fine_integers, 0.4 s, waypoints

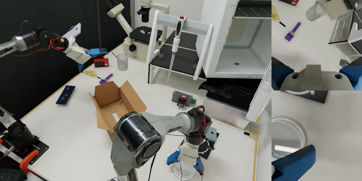R 218 -399 33, 2 1 -100, 16 -99 0, 117. L 425 163 220, 66 -24 -71, 41 -68 61, 45. Camera -208 -416 820, 63 35 -69, 48 -88 -1
21840,-39893,3340,-31268,-2582,-389,11727,42502,16330,22034,23670,8683,7976,4510

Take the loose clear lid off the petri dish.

22255,-39880,2229,-31313,-2166,-556,10500,42515,16342,22062,23667,8682,7987,4593
